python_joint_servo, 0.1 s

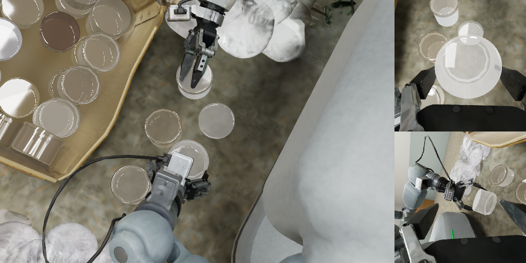R joints -45 35 -24 93 72 -41 -48, 283 -41 286, -15 93 -34, 41 -25 -88, 101. L joints 89 -68 -23 -112 34 13 69, 221 79 149, 9 -57 -82, -99 -14 0, 91. Camera 130 189 1067, 11 -20 -97, -87 -49 0
right.servo_j([-0.782, 0.609, -0.413, 1.626, 1.263, -0.713, -0.842])
right.gripper.move(0.101)
left.servo_j([1.551, -1.178, -0.395, -1.951, 0.596, 0.229, 1.200])
left.gripper.move(0.091)

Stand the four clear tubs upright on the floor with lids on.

right.servo_j([-0.705, 0.548, -0.519, 1.632, 1.419, -0.726, -0.846])
left.servo_j([1.641, -1.167, -0.515, -1.982, 0.357, 0.135, 1.165])
left.gripper.move(0.072)
